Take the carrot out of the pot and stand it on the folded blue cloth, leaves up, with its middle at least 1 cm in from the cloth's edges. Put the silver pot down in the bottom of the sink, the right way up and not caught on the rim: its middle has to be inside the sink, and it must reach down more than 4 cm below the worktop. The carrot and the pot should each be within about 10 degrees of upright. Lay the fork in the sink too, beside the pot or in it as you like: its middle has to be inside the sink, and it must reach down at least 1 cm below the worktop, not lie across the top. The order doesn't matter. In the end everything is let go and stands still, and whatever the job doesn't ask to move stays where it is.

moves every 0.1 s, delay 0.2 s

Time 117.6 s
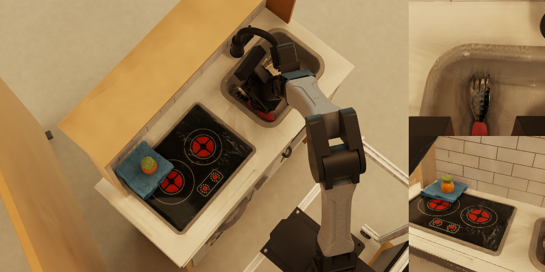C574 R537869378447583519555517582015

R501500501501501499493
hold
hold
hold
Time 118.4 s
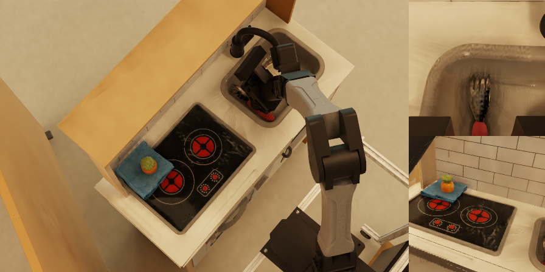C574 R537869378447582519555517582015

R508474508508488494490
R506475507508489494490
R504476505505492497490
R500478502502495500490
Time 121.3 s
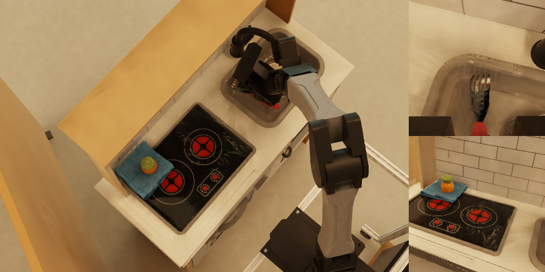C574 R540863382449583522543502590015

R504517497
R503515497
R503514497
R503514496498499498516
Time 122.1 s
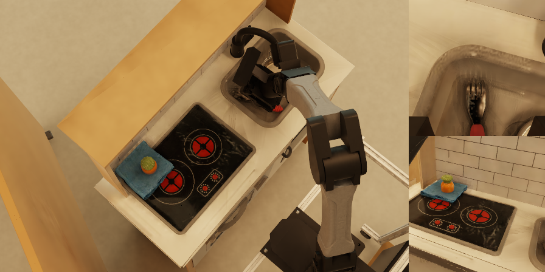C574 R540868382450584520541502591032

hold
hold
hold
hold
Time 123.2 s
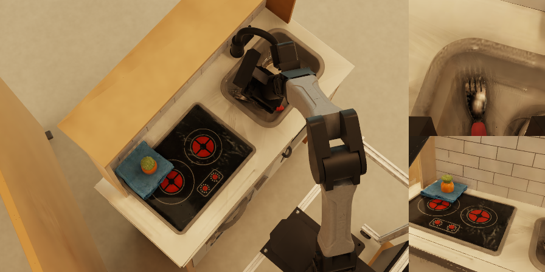C574 R541869381452585520541502591031

R512419502505500502512
R512422499504499502522
R513430493502499502514
R508453490499499502507
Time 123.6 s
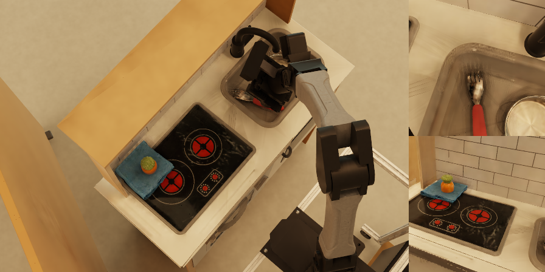C574 R545853380452586520542502591056

R504470490
R499482491
R498484494
R497483499502499503500
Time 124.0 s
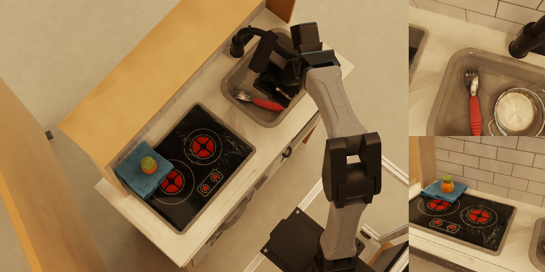C574 R549842379453586521542501591066

R497483500502499503500
R497483502503499502500
R498484503504500502500
R499489503503500501500
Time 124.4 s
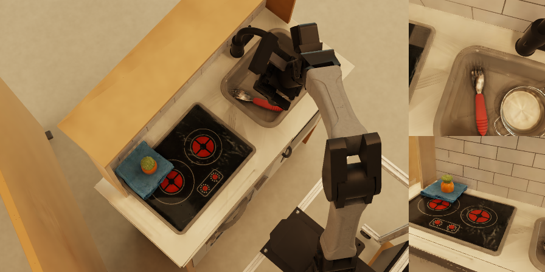C574 R548842377452586518541504591066

R500495502
hold
R501504500
R501505499
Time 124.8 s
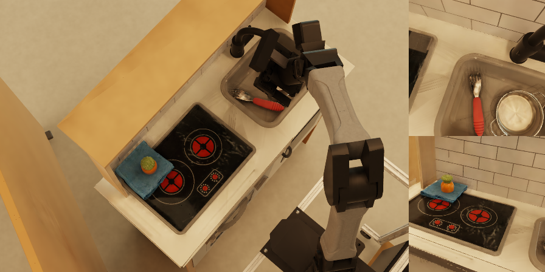C574 R548837378450584521541501591066

R501505499
R501505499
R501505499
R501505499
R501504499
R501504499
R501504499
R500504499
R500504499
R500504499
R500504499
R500503499
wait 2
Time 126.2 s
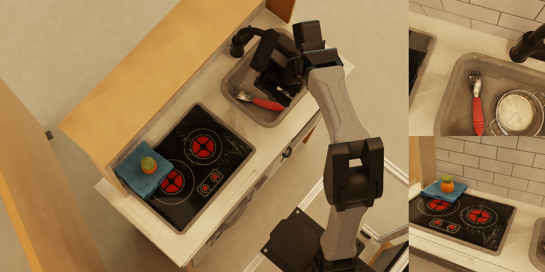C574 R548838378451584521541502591066

hold
hold
hold
hold
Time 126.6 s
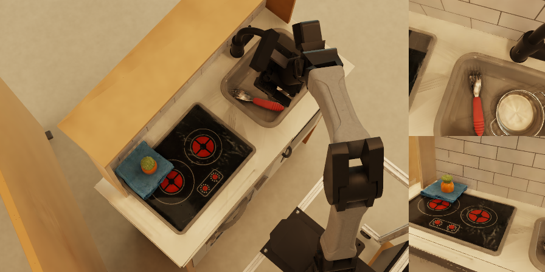C574 R548838378451584520541502591066

done
